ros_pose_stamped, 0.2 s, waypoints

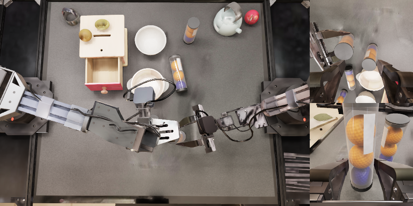R -110 -65 86, -26 89 -37, 96 26 -3, 41. L -107 2 201, 12 -20 -97, -8 97 -21, 61. Camera -155 9 943, 18 0 -98, 0 -100 0
right_pose: {position: {x: -0.1105, y: -0.0652, z: 0.0862}, orientation: {x: -0.507, y: -0.653, z: -0.332, w: 0.453}}
right_gripper: {position: 0.0408}
left_pose: {position: {x: -0.1071, y: 0.0020, z: 0.2009}, orientation: {x: -0.047, y: 0.992, z: -0.104, w: 0.057}}
left_gripper: {position: 0.0607}

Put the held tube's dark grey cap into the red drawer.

right_pose: {position: {x: -0.1097, y: -0.0652, z: 0.0867}, orientation: {x: -0.509, y: -0.654, z: -0.331, w: 0.451}}
right_gripper: {position: 0.0000}
left_pose: {position: {x: -0.1131, y: -0.0220, z: 0.2089}, orientation: {x: -0.046, y: 0.991, z: -0.124, w: 0.037}}
